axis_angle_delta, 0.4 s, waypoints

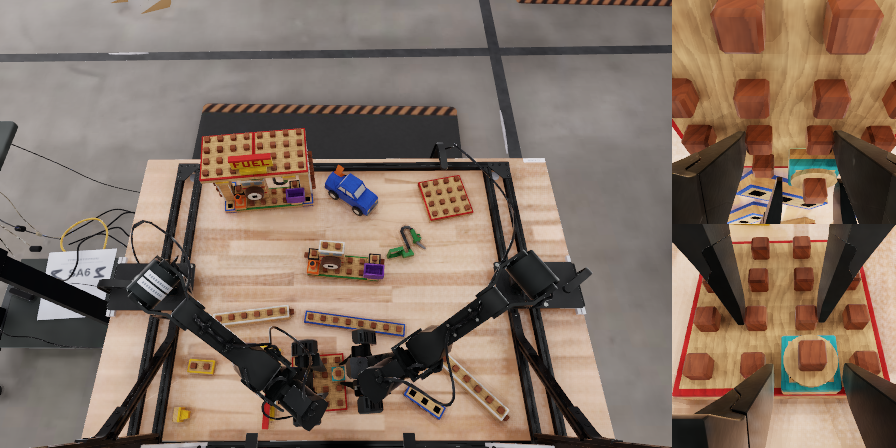R -218 -2 36, -5 71 -71, 100 7 0, 36. L -237 50 31, 3 -50 -86, 100 7 0, 45. Camera -296 6 1050, 42 1 -91, 0 -100 -1

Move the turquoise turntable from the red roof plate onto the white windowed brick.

right position: 0.0 0.5 -0.5; rotation: -0.13 -0.85 0.51 0.1; gripper: 1.8
left position: 0.0 0.0 0.0; rotation: -0.88 0.16 -0.45 0.1; gripper: 3.2
